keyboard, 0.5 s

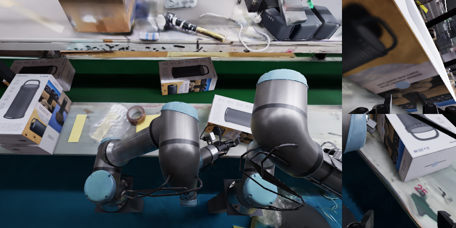R 607 803 238, -33 82 47, 67 -15 73, 88. L 333 882 368, 80 36 47, 49 -86 -17, 38. Camera 953, 0 86 52, 100 0 0

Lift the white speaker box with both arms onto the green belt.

L> a59 r19 w5 i12 e12 j20
